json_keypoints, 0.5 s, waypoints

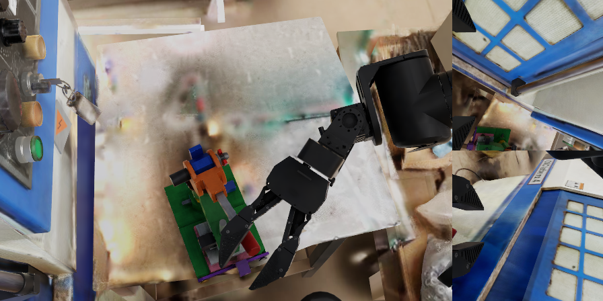R 245 -71 250, -14 92 -37, 99 15 0, 46. L 265 234 528, 54 -9 -84, -16 -99 0, 108. Camera 169 35 1039, 26 -26 -93, -71 -71 0
{"right": {"points": [261.8, -181.6, 294.4, 213.0, -76.1, 250.1, 277.9, -66.4, 250.3]}, "left": {"points": [201.0, 244.6, 628.5, 255.0, 170.8, 527.9, 275.6, 296.9, 527.5]}}

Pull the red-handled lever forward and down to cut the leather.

{"right": {"points": [260.7, -181.0, 287.2, 210.9, -76.6, 242.1, 274.4, -66.0, 242.4]}}
